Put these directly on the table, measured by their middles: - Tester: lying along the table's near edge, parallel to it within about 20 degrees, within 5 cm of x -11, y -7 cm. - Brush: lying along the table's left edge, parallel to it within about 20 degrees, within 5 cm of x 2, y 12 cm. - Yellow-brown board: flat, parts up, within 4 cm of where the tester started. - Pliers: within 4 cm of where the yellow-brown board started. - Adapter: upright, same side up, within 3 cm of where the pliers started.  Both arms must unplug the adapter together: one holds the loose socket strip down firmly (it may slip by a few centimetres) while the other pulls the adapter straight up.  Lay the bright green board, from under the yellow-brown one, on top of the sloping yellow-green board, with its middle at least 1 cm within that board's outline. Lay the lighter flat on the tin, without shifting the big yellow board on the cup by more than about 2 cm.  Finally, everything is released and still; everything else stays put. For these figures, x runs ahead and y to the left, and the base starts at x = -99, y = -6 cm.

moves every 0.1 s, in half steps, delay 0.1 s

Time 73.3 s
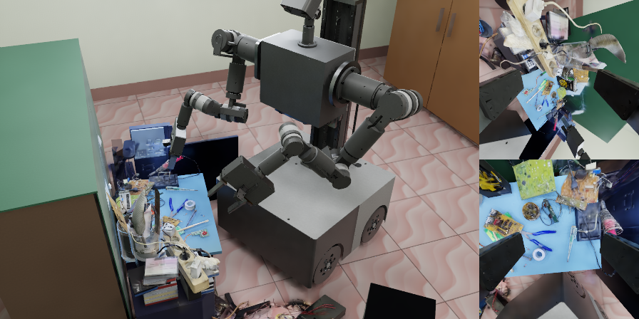C533 R424779668469595496490501600086e476746716 L479743558426567496433426496086e581737585 E500550

R499536501e500536500 L500536500e503536500
R500536500e500536500 L500536500e501536501
R500536500e499536499 L500536500e501536501
R500536500e499536499 L500536500e500536500
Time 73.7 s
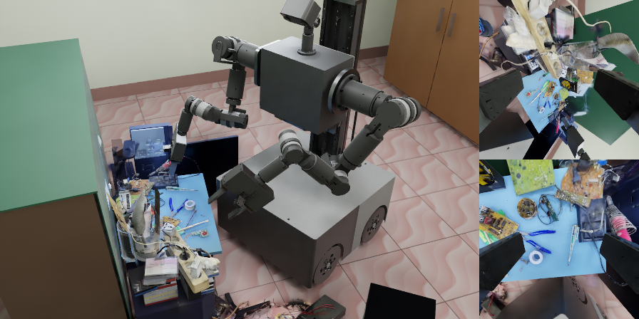C533 R424785668469595496490501600086e476752716 L479749558426567496433426496086e581743585 E500550

R500536500e499536499 L500536500e501536501
R500536500e500536500 L500536500e501536501
R500536500e499534499 L500534500e503536500
R500536500e499536499 L500536500e503536500
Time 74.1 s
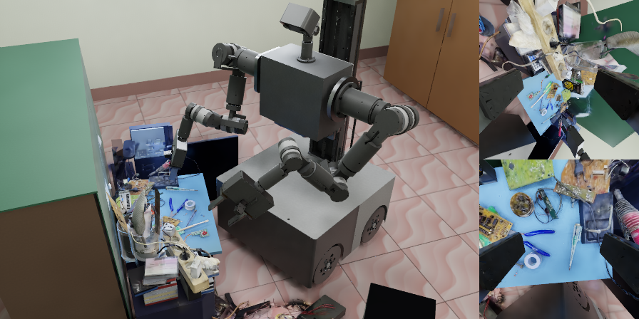C533 R424793668469595496490501600086e476760716 L479757558426567496433426496086e581751585 E500550

R500536500e499536499 L500536500e501538501
R500536500e500536497 L500536500e501536501
R500534500e500534497 L500536500e501536501
R500524500e499522499 L500524500e501524501
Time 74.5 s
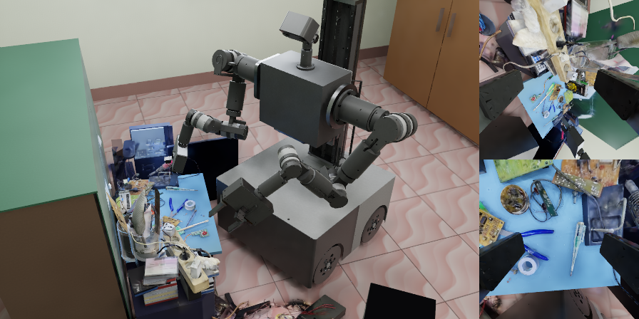C533 R424800668469595496490501600086e476767716 L479764558426567496433426496086e581757585 E500550

R500512500e500512500 L500512500e503512500
R500506500e499506499 L500506500e500508500
R500506500e497508497 L500506500e500508500
R500506500e497510497 L500506500e499510499
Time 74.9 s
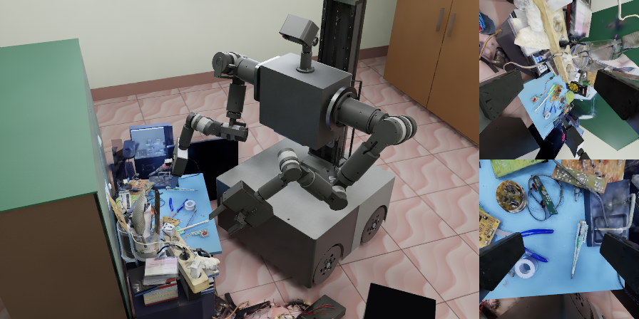C533 R424803667469595496490501599086e476769717 L479766558426567496433426496086e581760585 E500550

R500506500e497512494 L500504500e497512500
R500508500e499510499 L500506500e499510501
R500506500e499506499 L500506500e500508500
R500506500e497508497 L499506501e500508500
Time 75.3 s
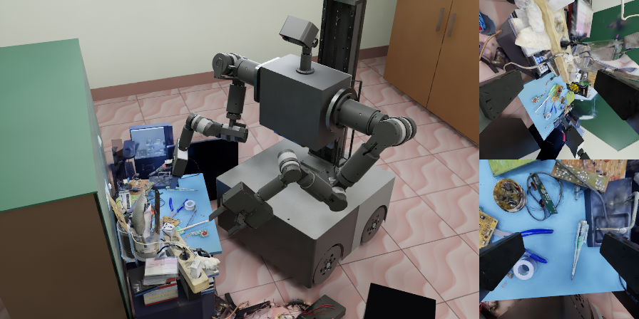C533 R424804668469595496490501600086e476770717 L479767558426567496433426496086e581761585 E500550

R500506500e499510496 L500506500e497510500
R500506500e497512494 L500506500e497512500
R500506500e499508499 L500508500e500510500
R500504500e499506499 L500506500e500508500
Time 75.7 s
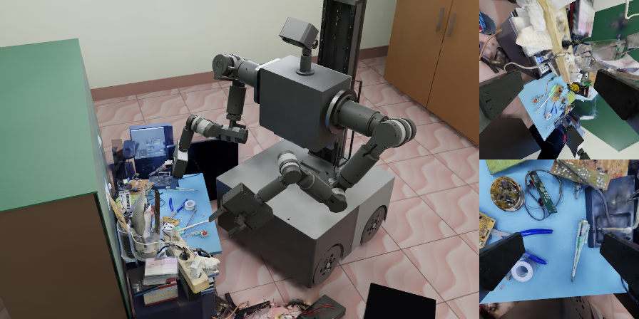C533 R424805668469595496490501600086e476772717 L479769558426567496433426496086e581762585 E500550

R500506500e497508497 L500506500e500508500
R500506500e497510497 L500506500e499510499
R499506501e496512496 L500506500e497510500
R500506500e499506499 L499504499e500508500
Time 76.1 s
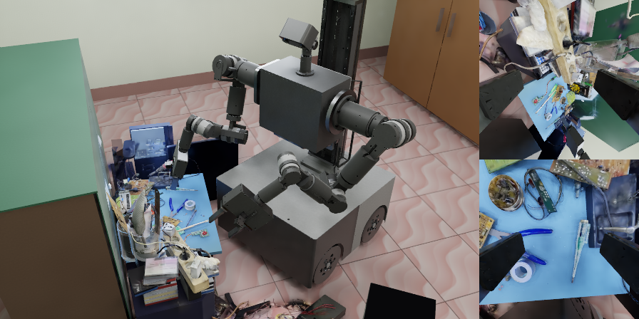C533 R424806668469595496490501600086e476772717 L479770558426567496433426496086e581763585 E500550

Re500502497 Le500504500
Re500502497 Le501504501
Re499502499 Le501504501
Re499502499 Le501504501
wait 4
R520512509507510507460
R541522516513518516460
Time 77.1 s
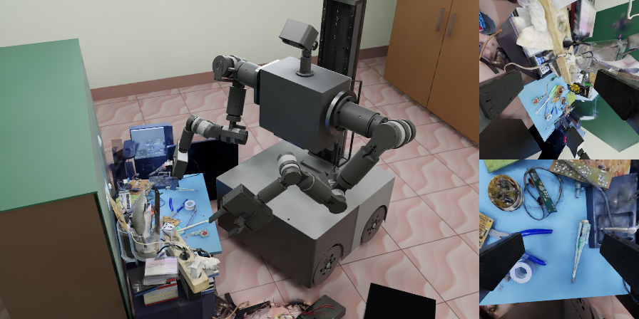C533 R424806668467595498492500600075e477773717 L479770558426567496433425496086e581763585 E500550

R542534526514518517464
R531540534513518518477e522506537
R510544533507508510491e497506548
R486544534
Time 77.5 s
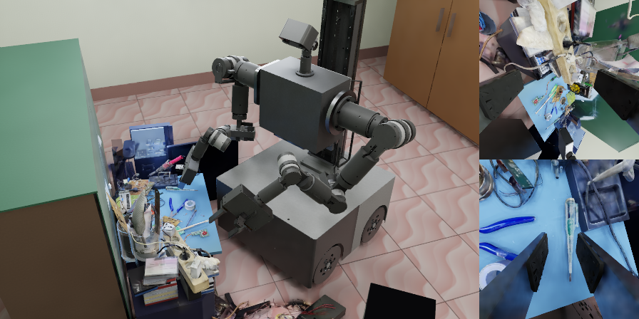C533 R431814673457590511506491599030e484774722 L479770558426567496433425496086e581763585 E500550

R484538524
R490532513
R496522504
R497516503
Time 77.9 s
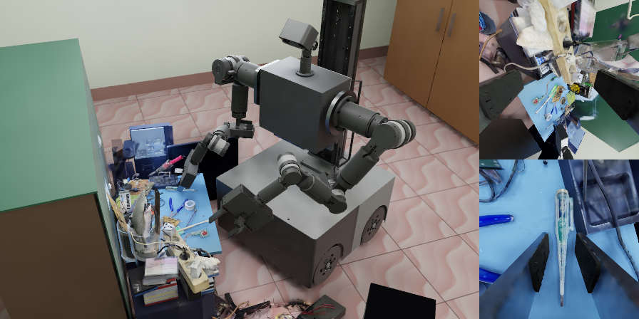C533 R429821677457589511505490599028e483775728 L479770558426567496433425496086e581763585 E500550

R499510501
R497506500e486500506
R501510504501500499473e489500508
R500504503500500500473
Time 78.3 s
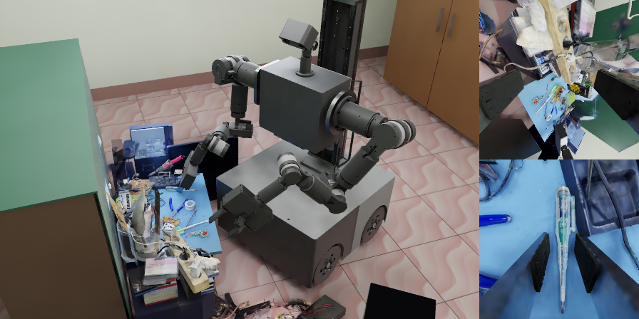C533 R428822677456589511505491599018e482775729 L479770558426567496433425496086e581763585 E500550

R501508510501500499492
R501500501500500500492
R501502501500500500492
R503492489
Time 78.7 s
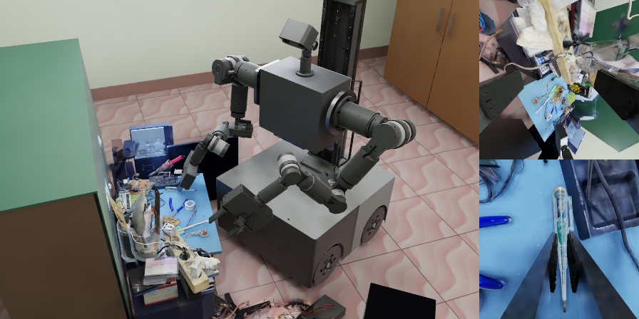C533 R428822677456589510505491599009e481775729 L479770558426567496433425496086e581763585 E500550

R500480477
R502470467
R505464459
R505468465
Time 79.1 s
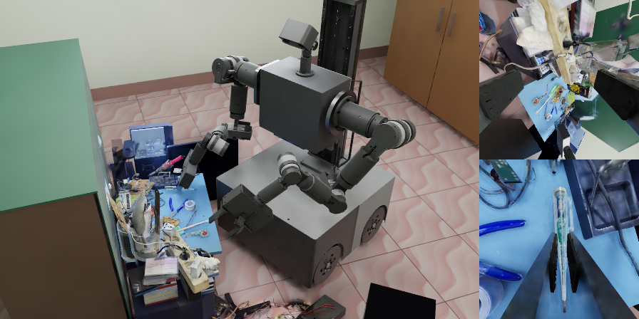C533 R428817673456589511506491599009e480774724 L479770558426567496433425496086e581763585 E500550

R503476472e473494470
R500488486e477496486
hold
hold
